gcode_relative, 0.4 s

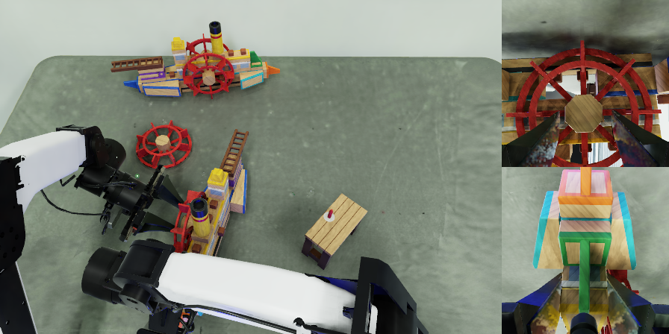R 206 94 89, 41 -10 -91, 24 97 -1, 31. L 313 127 81, -25 -84 -48, 97 -24 -8, 44. Camera -7 -8 715, 57 0 -82, 1 -100 0

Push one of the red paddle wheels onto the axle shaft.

T1 G91 G1 X-9.0 Y-2.2 Z-17.4 A1.6 B-6.9 C0.1 S0.0
T2 G91 G1 X7.1 Y23.7 Z12.7 A0.0 B0.0 C0.0 S44.9
